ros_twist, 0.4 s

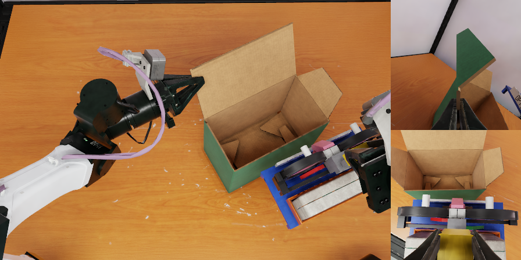R 174 -227 347, 58 23 -78, 41 -91 3, 26. L 349 2 247, 47 -88 0, -78 -42 46, 2. Camera -7 -6 850, 40 2 -92, 0 -100 -2

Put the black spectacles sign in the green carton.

right_twist: {linear: {x: -0.002, y: 0.018, z: -0.013}, angular: {x: -0.01, y: 0.06, z: 0.09}}
right_gripper: {position: 0.000}
left_twist: {linear: {x: 0.000, y: 0.000, z: 0.000}, angular: {x: 0.00, y: 0.00, z: 0.00}}
left_gripper: {position: 0.000}
